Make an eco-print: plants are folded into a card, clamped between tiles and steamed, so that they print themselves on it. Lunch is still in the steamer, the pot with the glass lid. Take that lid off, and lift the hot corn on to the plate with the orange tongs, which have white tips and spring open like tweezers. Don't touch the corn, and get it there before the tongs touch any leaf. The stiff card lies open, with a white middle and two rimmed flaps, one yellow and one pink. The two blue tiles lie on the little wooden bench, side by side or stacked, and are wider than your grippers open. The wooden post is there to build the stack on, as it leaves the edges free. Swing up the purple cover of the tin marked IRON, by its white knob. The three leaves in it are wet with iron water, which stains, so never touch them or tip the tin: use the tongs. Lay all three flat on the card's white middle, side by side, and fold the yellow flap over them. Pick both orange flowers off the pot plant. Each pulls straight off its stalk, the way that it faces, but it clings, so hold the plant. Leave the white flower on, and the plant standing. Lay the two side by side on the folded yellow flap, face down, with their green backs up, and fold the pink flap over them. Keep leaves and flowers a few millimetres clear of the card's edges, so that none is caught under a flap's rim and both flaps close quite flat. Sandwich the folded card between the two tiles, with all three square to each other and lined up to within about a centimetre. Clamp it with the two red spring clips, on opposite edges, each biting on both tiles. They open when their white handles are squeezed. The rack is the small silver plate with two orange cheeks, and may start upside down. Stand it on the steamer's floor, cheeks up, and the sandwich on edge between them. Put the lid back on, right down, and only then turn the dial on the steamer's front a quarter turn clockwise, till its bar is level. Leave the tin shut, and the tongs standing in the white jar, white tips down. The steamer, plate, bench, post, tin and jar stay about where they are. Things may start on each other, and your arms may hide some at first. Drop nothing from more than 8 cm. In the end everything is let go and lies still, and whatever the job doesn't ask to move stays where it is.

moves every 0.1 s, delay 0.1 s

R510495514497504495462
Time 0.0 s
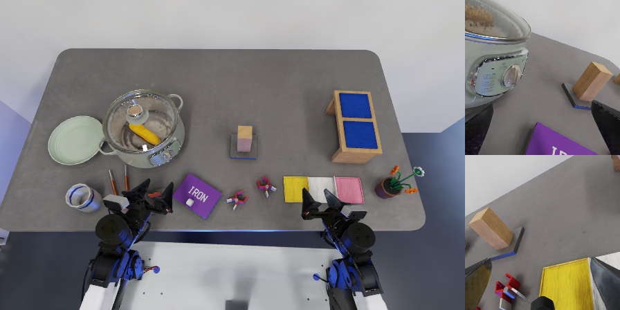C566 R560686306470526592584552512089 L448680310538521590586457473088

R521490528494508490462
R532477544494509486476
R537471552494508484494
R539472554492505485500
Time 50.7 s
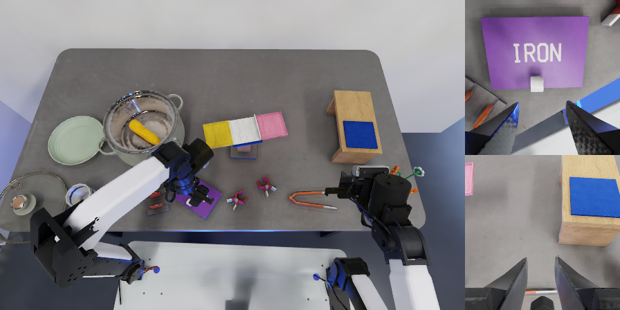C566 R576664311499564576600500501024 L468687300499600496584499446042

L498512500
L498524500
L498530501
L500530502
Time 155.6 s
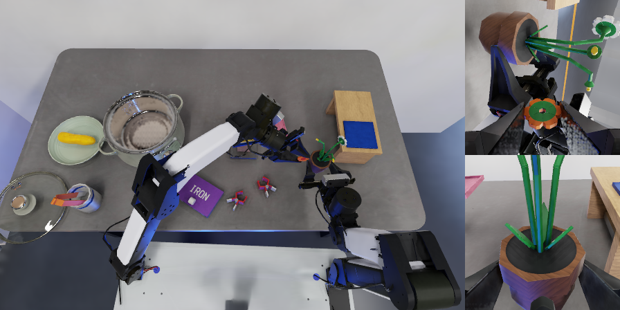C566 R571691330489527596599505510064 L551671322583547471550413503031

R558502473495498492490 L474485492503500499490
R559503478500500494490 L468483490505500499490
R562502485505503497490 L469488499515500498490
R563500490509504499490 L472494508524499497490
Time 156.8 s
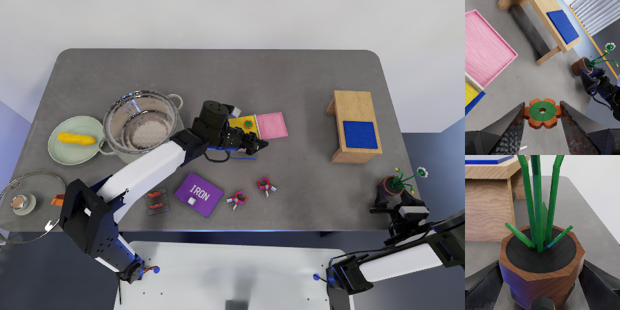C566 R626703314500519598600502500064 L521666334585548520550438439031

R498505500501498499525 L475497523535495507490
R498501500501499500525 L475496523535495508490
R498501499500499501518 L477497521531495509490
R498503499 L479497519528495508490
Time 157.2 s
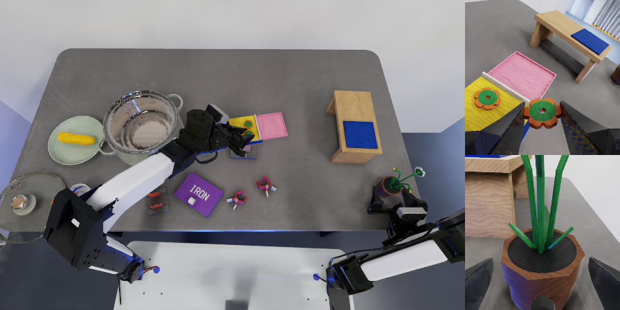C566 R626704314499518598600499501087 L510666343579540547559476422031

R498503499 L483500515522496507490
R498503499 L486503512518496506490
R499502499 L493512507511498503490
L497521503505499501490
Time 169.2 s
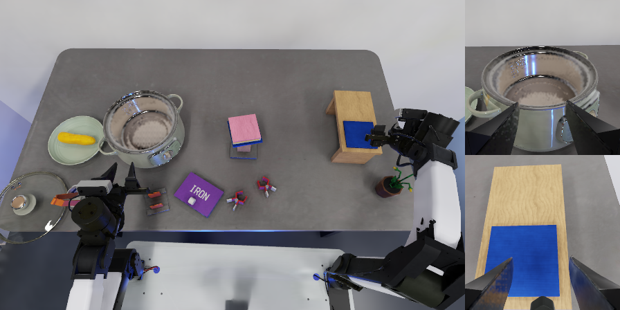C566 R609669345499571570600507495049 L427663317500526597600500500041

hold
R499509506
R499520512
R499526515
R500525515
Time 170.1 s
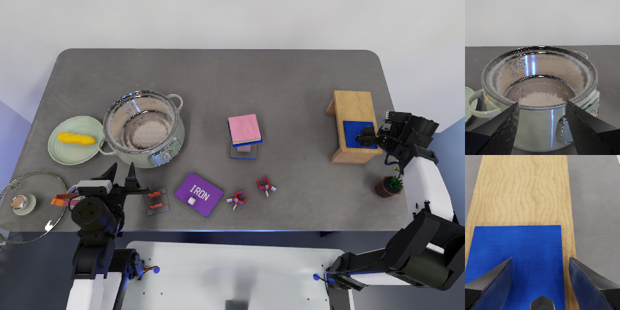C566 R609681352499571570600506495049 L427663317500526597600500500041

R495505501
R490503501
R487502500
R486502500
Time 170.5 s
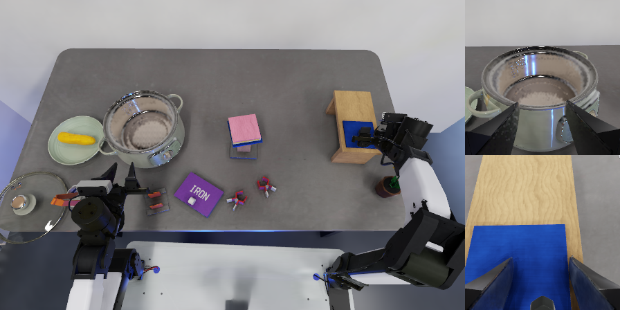C566 R607683352500570571600505495050 L427663317500526597600500500041

R485502499
R485502499
R485502499
R485502500
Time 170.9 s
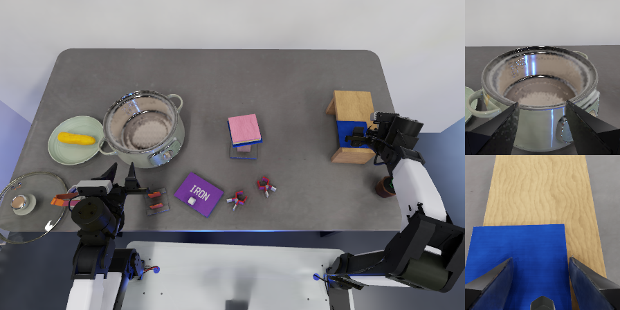C566 R602683353500571571600505495050 L427663317500526597600500500041

R485502500
R485502500
R490502499
R495502499
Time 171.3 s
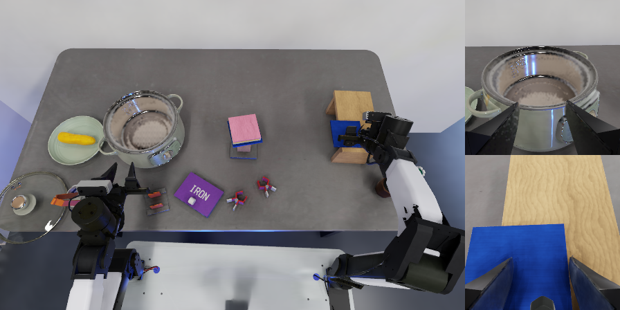C566 R596683353500571571600505495050 L427663317500526597600500500041

R498502499
R499502499
R499502499
R498502499
R499502499
R499502499
R499502499
R500502499
R500502499
R499502499
R499501499
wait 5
R503497499
R506493499
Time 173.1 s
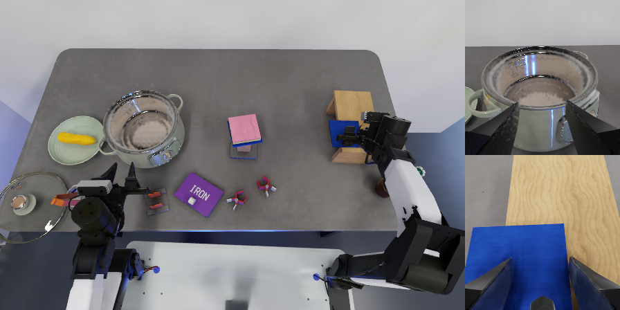C566 R596683353499571571600506495050 L427663317500526597600500500041

R505482500
R505471502
R504460504504499496482
R503457504504499495482
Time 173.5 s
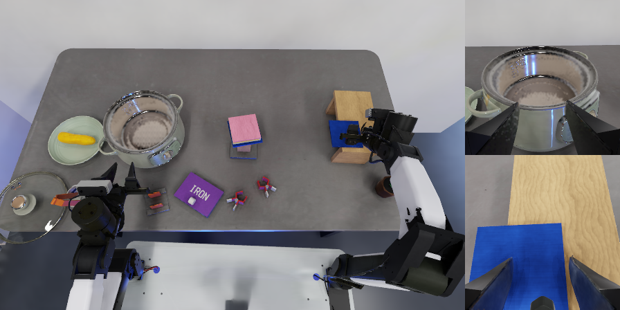C566 R597676352498573569600507495042 L427663317500526597600500500041

R501467502504498485491
R501477501505497476500
R501483501506496470500
R503485502507497467500
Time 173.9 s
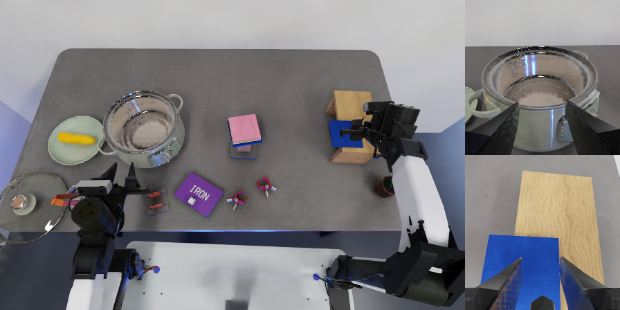C566 R595669351508571570599489500033 L427663317500526597600500500041

R502485502508498466500
R502484502508498466500
R500484501508499466500
R498484501508500466500
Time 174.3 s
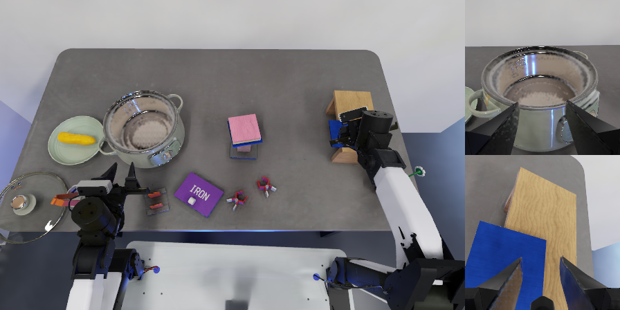C566 R593668350531561573586450506033 L427663317500526597600500500041

R494485500507501467500
R491484498507501467500
R485486496507502467500
R481489494506503467500
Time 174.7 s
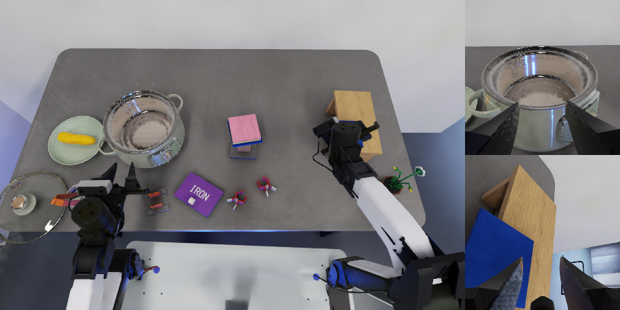C566 R588668348550543575557418508033 L427663317500526597600500500041

R476492491507505468500
R474494489508507470500
R474498487508508475500
R475501486509509480500
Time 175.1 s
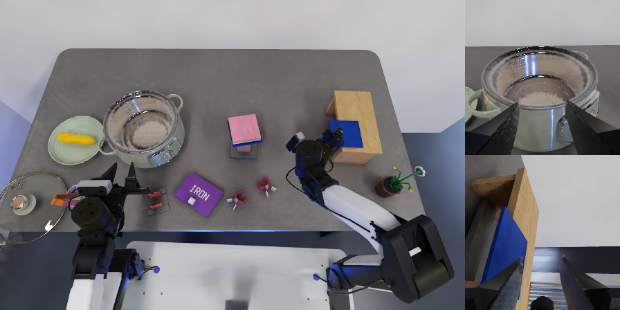C566 R576671345564518575518402508033 L427663317500526597600500500041

R484505491507510487500
R493508495505510492500
R506507504504508498500
R515505510504504501500
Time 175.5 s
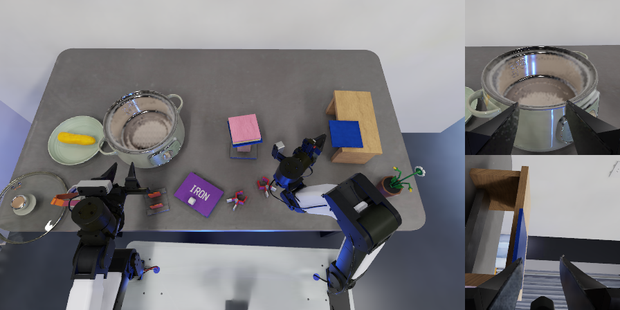C566 R569677343571502570498400505033 L427663317500526597600500500041

R513500508504502502500
R504497504504501503500
R500494501505501503500
R501495500504501503500
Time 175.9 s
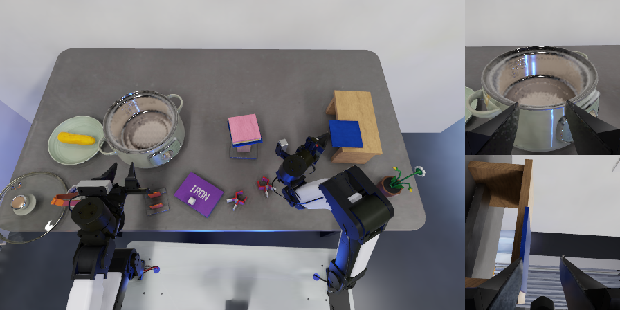C566 R573679346573502568498400505033 L427663317500526597600500500041

R501495500504501503500
R501496500503501502500
R501496500503501502500
R501498499
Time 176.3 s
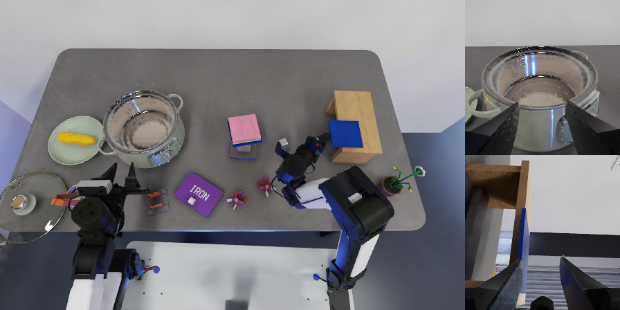C566 R573678346573501568499400503033 L427663317500526597600500500041

hold
hold
hold
R505508505
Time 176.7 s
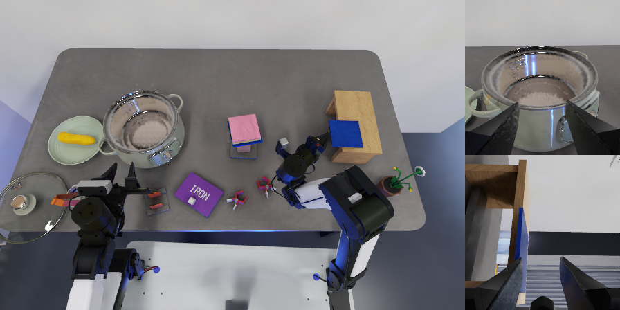C566 R573677346574501568500400501033 L427663317500526597600500500041

R510517509
R513517512500499500500
R511511512
R509505512
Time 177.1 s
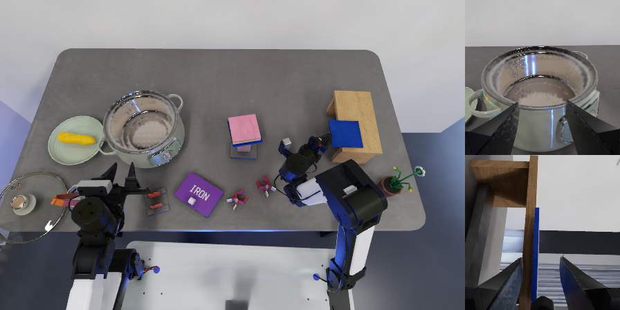C566 R577683348574501567500400502033 L427663317500526597600500500041

R508503511
R507501510
R507501510
R504502506499498499468
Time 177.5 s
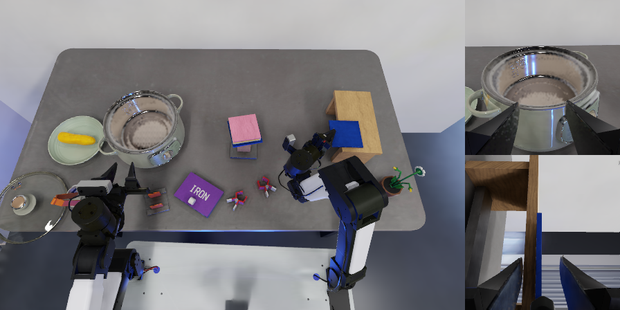C566 R580683352574501567501400500033 L427663317500526597600500500041

R501502503499498499468
R499501501499499499482
hold
hold
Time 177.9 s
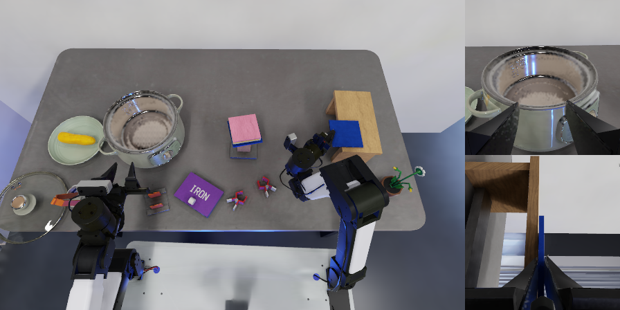C566 R581684353574501568500400501005 L427663317500526597600500500041

hold
hold
hold
hold
hold
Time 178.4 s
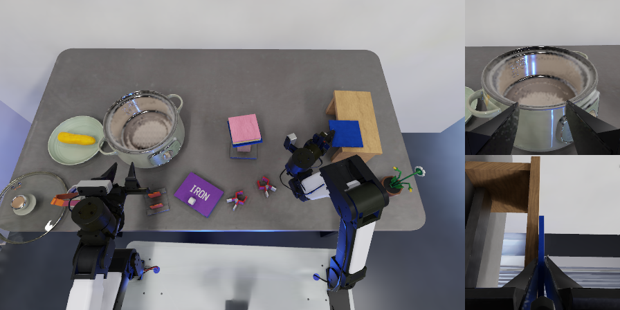C566 R581684353573501568500400502005 L427663317500526597600500500041

R500493500
R500485500
R499475500500499500496
R498470500500498500496
R486475498500488500496
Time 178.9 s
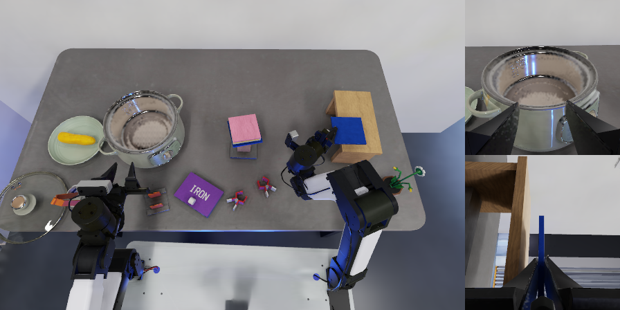C566 R581677353573501568500400501005 L427663317500526597600500500041

R474482496500479499496
R463489496500470499496
R459492495500467500496
R455493494501466500496
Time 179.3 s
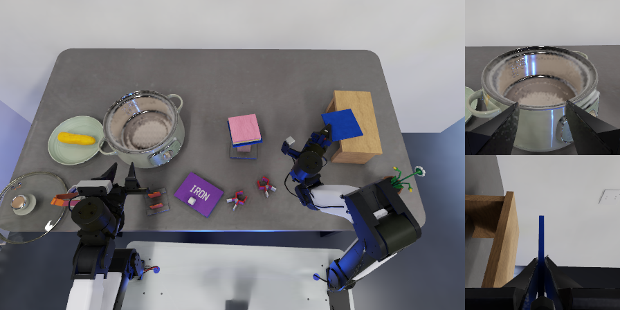C566 R571671351551501586498400502005 L427663317500526597600500500041

R453494493501466500496
R451493492501465501496
R450491491501465501496
R449492490501465501496
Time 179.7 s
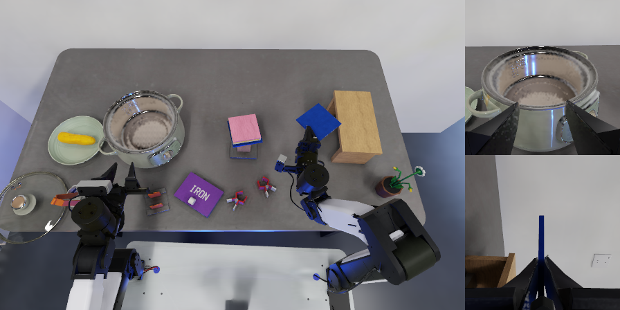C566 R551669348503501600497400501005 L427663317500526597600500500041

R449493489501466501496
R450493488500466501496
R450491488500466501496
R449489488501465501496
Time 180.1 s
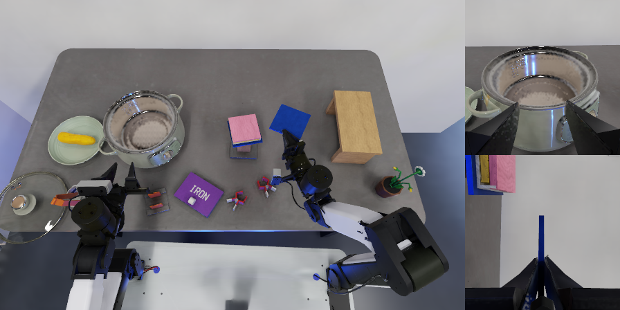C566 R535668345464502593497400501005 L427663317500526597600500500041

R449489487501465502496
R456493488500469501496
R462494489500473501496
R472500492500479501496
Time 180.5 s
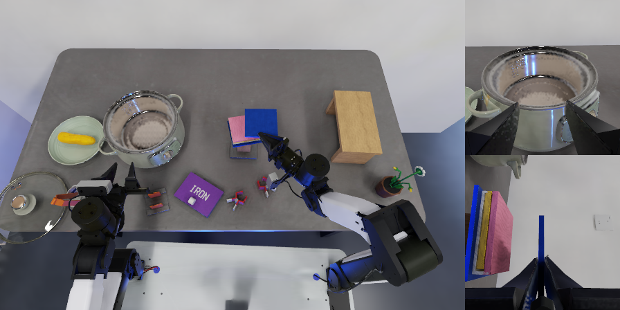C566 R515667341426502567498400501005 L427663317500526597600500500041

R478505494500484501496
R489513497500492501496
R496517500501497502496
R499510501
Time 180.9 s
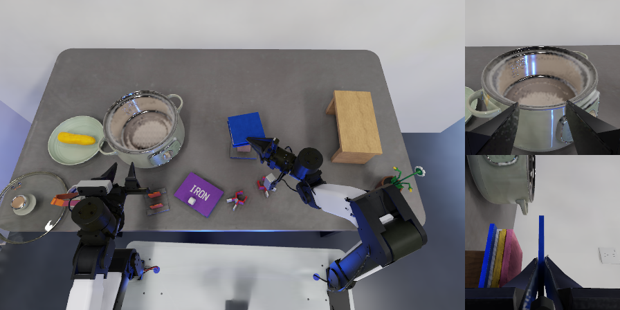C566 R510673339417503556498400502005 L427663317500526597600500500041

hold
R501494500
R501496500
R500497501
